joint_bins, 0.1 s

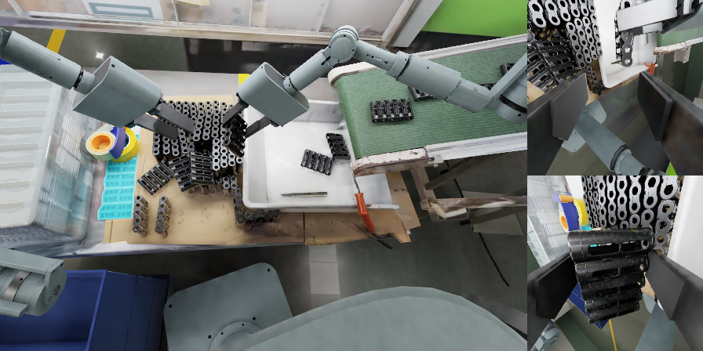R joints -5 49 18 -92 91 58 61, 588 -154 240, 12 61 -79, -29 -74 -61, 68. L joints -148 -103 119 -93 -52 104 -33, 555 -9 322, -18 -69 -71, -32 -64 70, 51. Base. Head -20 67. Camera 215 -20 792, 35 -25 -90, -33 -94 13

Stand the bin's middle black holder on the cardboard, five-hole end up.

126 129 128 125 121 120 139 148 129 131 137 130 123 116 127 151 128 128 128 128 128
